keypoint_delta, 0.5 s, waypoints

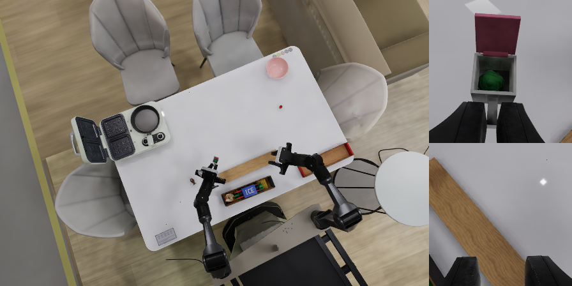R 277 1285 112, -64 75 15, 27 4 96, 26. L -13 1335 75, 29 57 77, 94 -2 -33, 5. Camera 1497, -1 99 15, 100 1 0

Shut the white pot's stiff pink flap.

R499494496497496505495496496 L501502502499497503509499499
